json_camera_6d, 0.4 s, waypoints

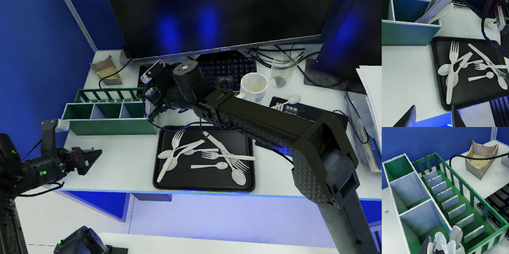R -121 -87 703, -79 -10 60, 50 -68 54, 2. L -232 63 586, 56 -23 79, 81 -6 -59, 30. Camera 723, -9 -49 -87
{"right": {"position": [-0.121, -0.087, 0.703], "rotation": [-0.350, -0.727, -0.591, 0.497, -0.679, 0.540], "gripper": 0.002}, "left": {"position": [-0.232, 0.063, 0.586], "rotation": [-0.183, -0.972, -0.146, 0.805, -0.063, -0.590], "gripper": 0.030}}

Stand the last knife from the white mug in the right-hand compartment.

{"right": {"position": [-0.118, -0.088, 0.700], "rotation": [-0.346, -0.729, -0.591, 0.505, -0.676, 0.538], "gripper": 0.017}, "left": {"position": [-0.213, 0.063, 0.593], "rotation": [-0.085, -0.979, -0.185, 0.793, 0.046, -0.608], "gripper": 0.024}}
